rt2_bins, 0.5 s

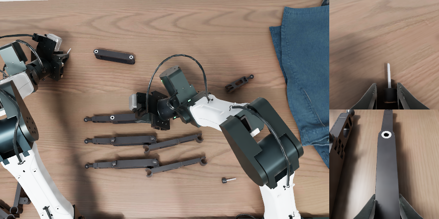R 324 108 26, -2 81 -59, 100 2 0, 19. L 544 355 13, 72 -39 -57, -49 -87 -1, 21. Camera 30 19 907, 34 1 -94, -2 -100 -2

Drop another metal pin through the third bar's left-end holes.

0 128 128 128 128 128 128 223 128 127 129 127 127 128 235
